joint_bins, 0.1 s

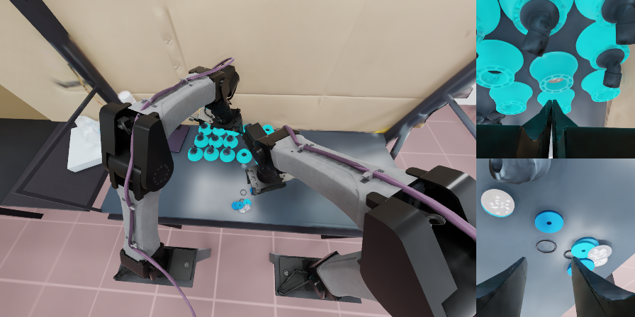R joints 31 99 63 -54 0 101, 238 -43 49, 0 0 -100, -94 -35 0, 37. L joints -20 129 112 -63 6 -100, 438 15 85, 13 -16 -98, 97 -18 16, 0. Camera 66 -19 587, 46 6 -89, 7 -100 -3

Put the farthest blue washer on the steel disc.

127 128 126 130 128 127 110 128 128 128 128 128 128 0
